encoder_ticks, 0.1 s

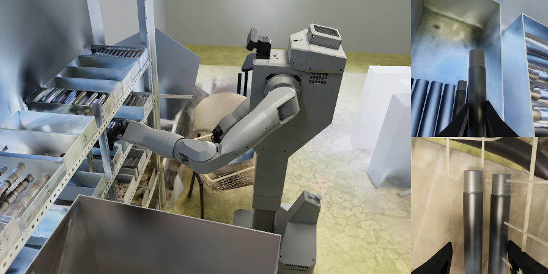R joints -1 -48 43 69 -23 -27 15, 375 -428 21, 22 8 -97, 60 -80 8, 55. L joints 71 50 -78 -78 120 20 -29, 836 266 581, 76 -22 -61, 8 -90 42, 16. Camera 140 1575 1577, 11 -82 -56, -99 -14 0
2040,1499,2542,2831,1784,1736,2220,55,2858,2617,1165,1160,3414,2279,1723,16

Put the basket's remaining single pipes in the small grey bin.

2033,1505,2542,2820,1784,1736,2224,50,2857,2623,1171,1156,3417,2266,1719,9
